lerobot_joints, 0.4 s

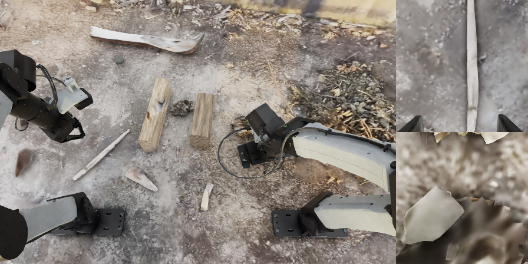R joints 35 78 35 -36 4 18, 201 -185 17, 21 6 -98, 27 -96 0, 97. L joints 14 70 65 -77 11 53, 213 329 163, 17 -15 -97, -64 -77 1, 47. Camera -80 -6 711, 46 1 -89, 1 -100 -1
{"right_j1.pos": 34.6, "right_j2.pos": 77.7, "right_j3.pos": 35.4, "right_j4.pos": -35.7, "right_j5.pos": 3.7, "right_j6.pos": 18.2, "right_grip.pos": 99, "left_j1.pos": 13.6, "left_j2.pos": 70.0, "left_j3.pos": 64.5, "left_j4.pos": -76.7, "left_j5.pos": 10.9, "left_j6.pos": 52.6, "left_grip.pos": 48}

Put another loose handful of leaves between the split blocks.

{"right_j1.pos": 35.1, "right_j2.pos": 79.5, "right_j3.pos": 34.9, "right_j4.pos": -33.6, "right_j5.pos": 4.1, "right_j6.pos": 18.6, "right_grip.pos": 94, "left_j1.pos": 13.6, "left_j2.pos": 70.0, "left_j3.pos": 64.5, "left_j4.pos": -76.7, "left_j5.pos": 10.9, "left_j6.pos": 52.6, "left_grip.pos": 47}
